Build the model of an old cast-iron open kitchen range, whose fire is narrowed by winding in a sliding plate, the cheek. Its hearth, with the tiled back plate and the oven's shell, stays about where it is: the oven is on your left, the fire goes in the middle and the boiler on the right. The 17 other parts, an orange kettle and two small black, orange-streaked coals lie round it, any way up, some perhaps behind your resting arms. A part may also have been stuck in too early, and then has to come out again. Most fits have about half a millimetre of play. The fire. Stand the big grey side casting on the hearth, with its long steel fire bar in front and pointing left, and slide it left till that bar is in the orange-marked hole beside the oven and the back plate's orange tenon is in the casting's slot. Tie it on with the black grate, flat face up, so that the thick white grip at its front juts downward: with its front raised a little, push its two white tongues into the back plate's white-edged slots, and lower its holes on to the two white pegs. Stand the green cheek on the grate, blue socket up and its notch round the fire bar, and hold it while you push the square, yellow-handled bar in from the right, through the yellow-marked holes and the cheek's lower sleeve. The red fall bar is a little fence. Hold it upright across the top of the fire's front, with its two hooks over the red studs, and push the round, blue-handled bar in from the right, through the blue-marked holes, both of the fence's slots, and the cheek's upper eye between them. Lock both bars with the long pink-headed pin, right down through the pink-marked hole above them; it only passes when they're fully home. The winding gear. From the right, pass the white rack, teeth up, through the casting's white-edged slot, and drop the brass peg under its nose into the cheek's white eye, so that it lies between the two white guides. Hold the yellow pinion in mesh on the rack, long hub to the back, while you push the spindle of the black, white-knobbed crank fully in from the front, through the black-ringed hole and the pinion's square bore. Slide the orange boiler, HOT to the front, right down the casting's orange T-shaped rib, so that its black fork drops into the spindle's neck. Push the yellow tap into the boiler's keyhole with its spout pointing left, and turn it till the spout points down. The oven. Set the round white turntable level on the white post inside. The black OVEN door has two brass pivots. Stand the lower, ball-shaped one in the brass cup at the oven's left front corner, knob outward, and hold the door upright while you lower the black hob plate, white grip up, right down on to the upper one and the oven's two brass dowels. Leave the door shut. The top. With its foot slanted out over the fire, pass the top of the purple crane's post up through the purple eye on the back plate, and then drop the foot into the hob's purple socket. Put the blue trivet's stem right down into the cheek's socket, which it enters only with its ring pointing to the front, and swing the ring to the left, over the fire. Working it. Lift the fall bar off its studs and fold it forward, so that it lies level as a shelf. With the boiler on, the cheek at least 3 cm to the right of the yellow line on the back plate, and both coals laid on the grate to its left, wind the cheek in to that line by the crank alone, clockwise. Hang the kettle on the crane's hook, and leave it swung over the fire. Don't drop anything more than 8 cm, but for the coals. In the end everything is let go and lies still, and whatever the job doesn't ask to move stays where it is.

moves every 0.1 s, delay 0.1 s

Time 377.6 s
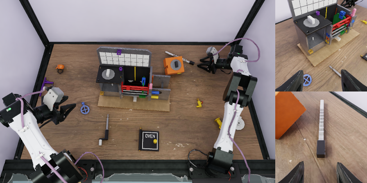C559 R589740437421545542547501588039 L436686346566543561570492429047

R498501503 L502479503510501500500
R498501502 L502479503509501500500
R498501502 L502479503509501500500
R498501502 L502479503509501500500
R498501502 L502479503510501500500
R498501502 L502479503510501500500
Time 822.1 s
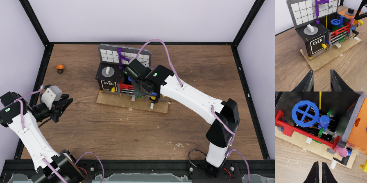C559 R507698369491588547596496526003 L436681347567537564570499428020

R483509514502492505500
R483504512503494506500
R485500510503496506500
R489498509503497505500
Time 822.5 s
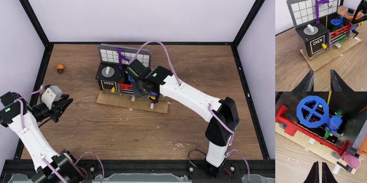C559 R504702371486588545594498533003 L436681347567537564570499428020

R492499508503498504500
R494499508502499503500
R495499508503499502500
R495499508503499502500
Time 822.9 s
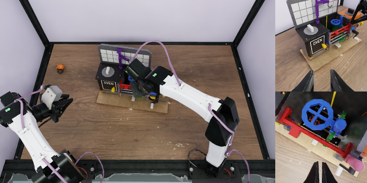C559 R503701371484588545594499534003 L436681347567537564570499428020

R495499508503499502500
R495499508503499502500
R495499508503499502500
R495499508503499502500
R496500507502499502500
R498500506
R499502503
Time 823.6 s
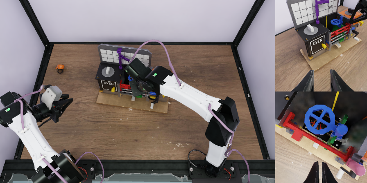C559 R502701372482587547594500535003 L436681347567537564570499428020

R499503501
R499503500
R499503500
R499503500
R499503500
R499503500
R499503500
R500502500
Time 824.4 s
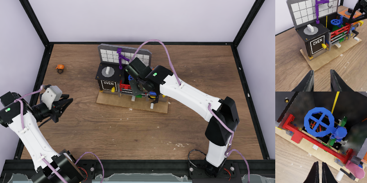C559 R502701373482586547594500535003 L436681347567537564570499428020

hold
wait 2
R500504501
R500508502
R499511505
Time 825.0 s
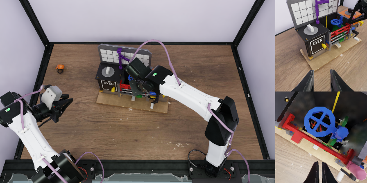C559 R502702373482587547593501536003 L436681347567537564570499428020

R497513507
R490504510502500502500
R483495512503500504500
R481492509502501503500
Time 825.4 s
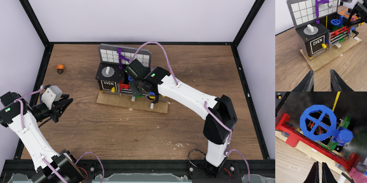C559 R501706374483587546594500535003 L436681347567537564570499428020

R481490506502501501500
R483488506
R490490504
R492491503
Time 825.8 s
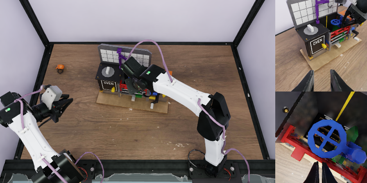C559 R497706378482586547594501535003 L436681347567537564570499428020

R494491502
R495491504
R496491505500501500500
R497490505
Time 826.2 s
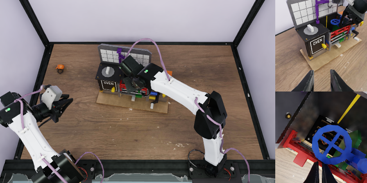C559 R495706380482587547594500535003 L436681347567537564570499428020

R497491503
R499491500
R500491499
R500491500
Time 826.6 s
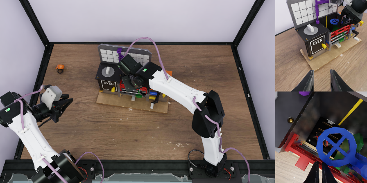C559 R494706380482587546594500535003 L436681347567537564570499428020

R499491500
R499491500
R499491500
R499491500
R499491500
R499491500
R499492500
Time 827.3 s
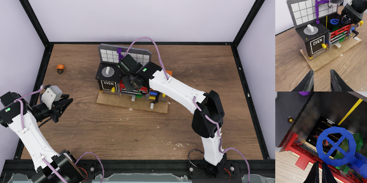C559 R494706380482587546594500535003 L436681347567537564570499428020

R500495500
R501498499
hold
hold
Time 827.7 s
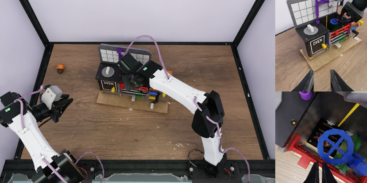C559 R494704380482587547594500535003 L436681347567537564570499428020

hold
hold
R501494495501500501500 L502505503493501501513
R503488490502501502500 L503510506487502502513
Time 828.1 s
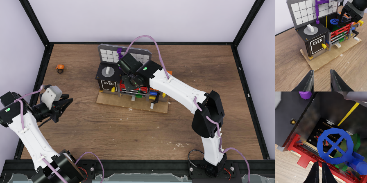C559 R494704380482587546594500535003 L436681347567537564570498428022

R513476476502500501500 L507516511477503504508
R524465465502500500500 L510518514470503506500
R535463465506497503500 L512519517465500510500
R540467472510494507500 L511521518464495513500
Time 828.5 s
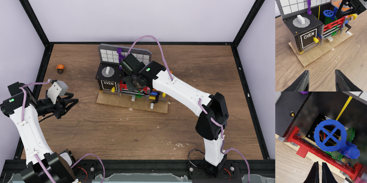C559 R498700376482587546593501535003 L441685349571550549564483425032

R547480478512492508500 L510520520466490516500
R545486485515490509500 L510519521468487518500
R547485487517488511500 L511516524473483520500
R548483485519486512500 L513514526477481522500
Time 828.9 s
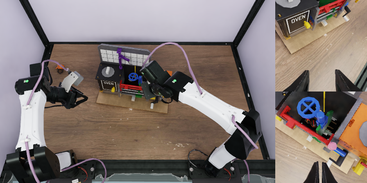C559 R515694366475582552592502540003 L448690353564572527566467433032

R550479482521484513500 L516512528483479523500
R551477481522482513500 L519509531488477524500
R549480479521481512500 L524505533495475524500
R546484477519480510500 L529502534500473523500
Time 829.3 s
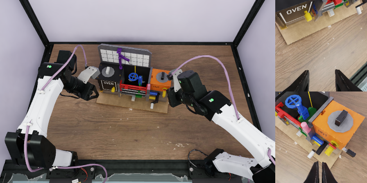C559 R536689360462568563588505547003 L458694359545588515579469447032

R536489477517480508500 L535497533506472520500
R528493477514479507500 L539494533511470518500
R519496478512479506500 L546491529516470514500
R516498477511479506500 L552487526520469511500
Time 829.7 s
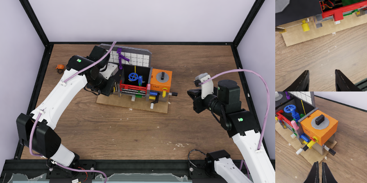C559 R554683356453552571585503553003 L473696364524595519591485461032

R513498477510479505500 L540500526519473508500
R512494477511479506500 L527513529517477505500
R505493479510480505500 L507520531513482503500
R499493481509481505500 L498521530510487502500
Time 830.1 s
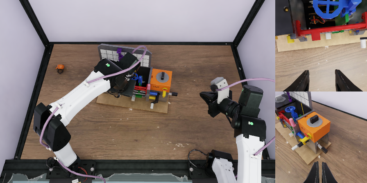C559 R565682352447545572581501559003 L488699366512594532597496475032

R492492484507483505500 L497510525509492500500
R491492487507485505500 L499499521509494499500
R492495490505489504500 L498494518509495499500
R493498492504491504500 L497494515508495500500
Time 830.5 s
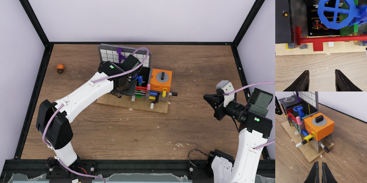C559 R567681349440541568575500566003 L488703370510593535598496480032

R492499494503493504500 L497495513507496501500
R493497496503494504500 L496495513507496501500
R493497496502495504500 L496496512507496501500
R493497497502496504500 L496496512507496501500
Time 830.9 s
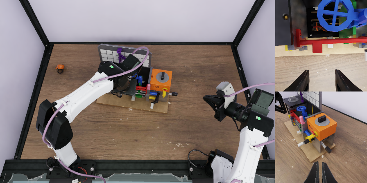C559 R567682348437540567573499569003 L489703370511593535598496480032

R494497497502496504500 L495496512506496501500
R494497497502496504500 L495496511506496501500
R494497497502496504500 L495496511506496502500
R494497497502496504500 L495496511506496502500
R494497497502497504500 L495496511506496502500
R494497497502497504500 L495496511506496502500
R495497498501497504500 L495496511506496502500
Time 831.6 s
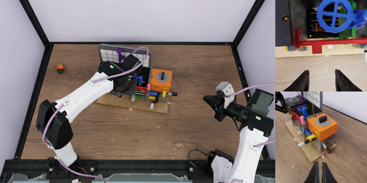C559 R566682348437540567572499569003 L489703370511593536598496480032

R494498497502497503500 L496496510506496501500
R494497497502497503500 L497497508504497500500
R495498497502497504500 L498498506503498500500
R495498498502497504500 L498499503
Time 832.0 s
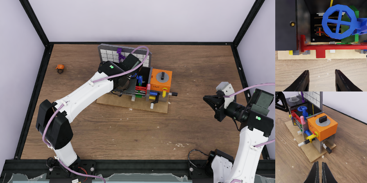C559 R566682348437540567572499569003 L488702372509591540598498483032

R494498498502497504500 L499500502
R494498497501496504500
R494497497502496503500
R494498497502496504500
R494497498501497504500
R494497498501497504500
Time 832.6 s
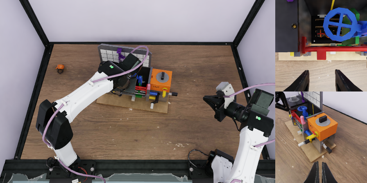C559 R566682348437540567572499569003 L488702373509591541599498483032

R495497498501497504500
R495497498502497504500
R495497498502497503500
R494497498502497504500
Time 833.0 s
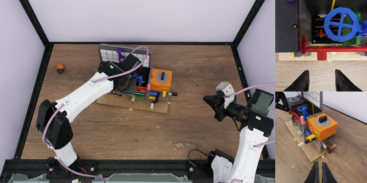C559 R566682348437540567572499569003 L488702373509591541599498484032

R494497498501497504500
R495497498502497504500 L499503502
R495497498502497504500 L500506504
R494497498502497503500 L500512506
R494497498502497503500 L501514508
R495498498502497504500 L502516509
R495497498502497504500 L502513508
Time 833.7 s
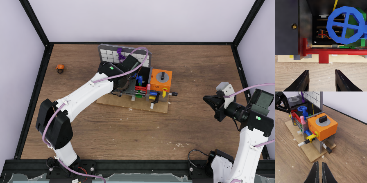C559 R566682348437540567572499569003 L487705374508591541599498485032

R495497498502497504500 L503512507
R494497498502497503500 L503512506
R494497498502497503500 L503512506
R495497498502497504500 L503512505
